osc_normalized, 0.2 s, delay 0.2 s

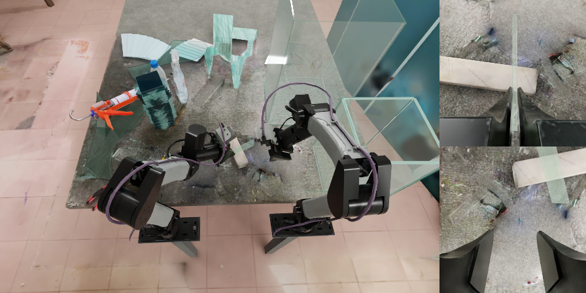R 230 -134 126, 2 64 -77, 99 10 10, 55. L 257 -2 84, 37 -84 -39, -90 -42 6, 5. Camera -169 43 868, 50 0 -87, -4 -100 -2

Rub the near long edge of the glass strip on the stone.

[0.000, 0.000, 0.000, 0.001, 0.009, 0.000, -0.25, 0.000, 0.000, 0.000, 0.006, 0.003, 0.000, 1.00]
